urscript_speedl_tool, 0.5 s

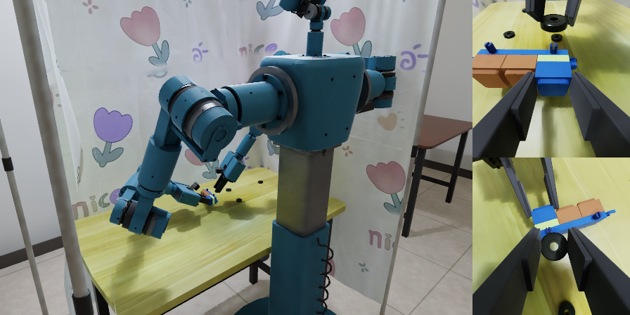R -77 604 1282, -54 83 -13, -25 -1 97, 24. L -131 642 1250, 73 50 46, 53 0 -85, 30. Camera 689, 0 34 94, 100 0 0

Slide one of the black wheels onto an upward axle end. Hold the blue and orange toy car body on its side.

speedl(in_tool([0.015, -0.015, 0.043, 0.00, 0.00, 0.00]), a=5) # right
rq_move(186) # right
speedl(in_tool([-0.019, -0.002, 0.010, 0.00, 0.00, 0.00]), a=5) # left
rq_move(167) # left
